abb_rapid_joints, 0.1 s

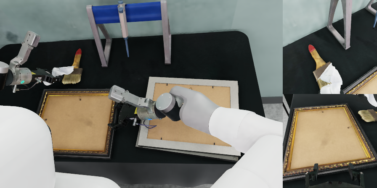R joints 60 38 -98 -86 51 1 22, 392 42 59, 12 84 -53, 99 -14 0, 69. L joints -44 62 54 -88 -61 41 -8, 540 298 108, 56 -27 -78, -47 -88 -3, 40. Camera 11 -208 875, 50 17 -85, 9 -99 -14
T_ROB_R: MoveAbsJ [60.4,38.2,-98.5,-86.2,51.5,0.9,21.7], vmax, fine, tool0;
T_ROB_R: g_MoveTo 69.4;
T_ROB_L: MoveAbsJ [-43.8,61.9,54.5,-87.9,-61.2,41.5,-8.2], vmax, fine, tool0;
T_ROB_L: g_MoveTo 40.0;

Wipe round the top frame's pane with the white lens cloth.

T_ROB_R: MoveAbsJ [60.5,38.4,-98.4,-86.3,51.6,0.9,21.7], vmax, fine, tool0;
T_ROB_R: g_MoveTo 68.9;
T_ROB_L: MoveAbsJ [-45.2,61.2,55.2,-83.1,-59.2,40.1,-11.9], vmax, fine, tool0;
T_ROB_L: g_MoveTo 33.1;
